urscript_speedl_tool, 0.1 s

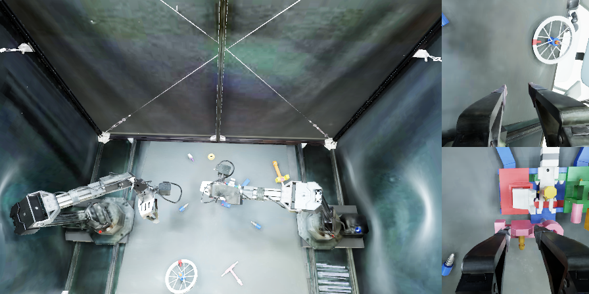R 23 1183 327, 7 96 26, 96 0 -28, 25. L -232 1118 202, 36 79 -49, 19 -58 -79, 26. Camera 1269, 2 90 43, 100 -3 0

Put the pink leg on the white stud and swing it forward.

speedl(in_tool([-0.003, -0.002, 0.018, 0.00, 0.00, 0.00]), a=5) # right
rq_move(255) # right
speedl(in_tool([0.000, 0.000, 0.000, 0.00, 0.00, 0.00]), a=5) # left
rq_move(145) # left
